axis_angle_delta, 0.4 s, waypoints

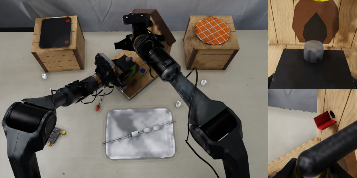R 516 2 224, 71 15 -69, 21 -98 0, 28. L 474 51 105, 64 -69 -34, -72 -69 2, 64. Camera 4 6 852, 45 0 -89, 0 -100 -1

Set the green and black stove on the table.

right position: 0.0 0.0 0.0; rotation: -0.45 0.62 -0.64 0.2; gripper: 2.0
left position: -4.4 7.3 3.3; rotation: -0.54 -0.64 0.56 3.9; gripper: 5.4
